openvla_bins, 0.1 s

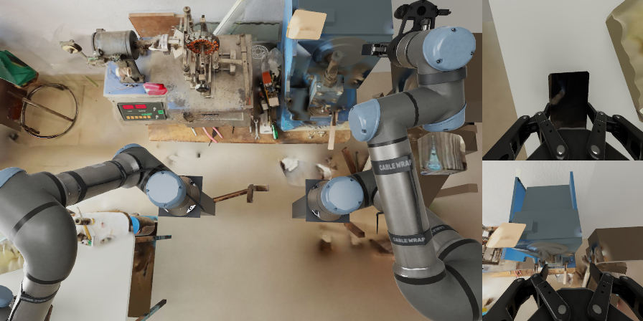R 388 -296 853, 5 -31 95, 100 5 -4, 88. L -735 530 1097, 4 21 98, 16 -97 20, 77. Camera 1434, -4 -21 -98

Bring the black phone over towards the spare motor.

128 128 128 128 128 128 255 128 128 128 128 128 128 108
